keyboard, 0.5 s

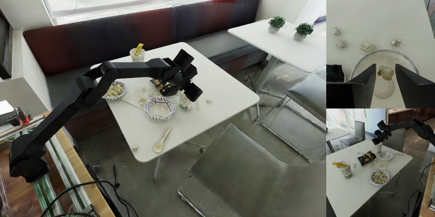R 145 504 570, 59 71 39, 55 0 -83, 26. Camera 622, 2 75 66, 100 -3 0

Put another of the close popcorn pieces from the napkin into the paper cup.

> a82 r18 k5 e6 j11 z5
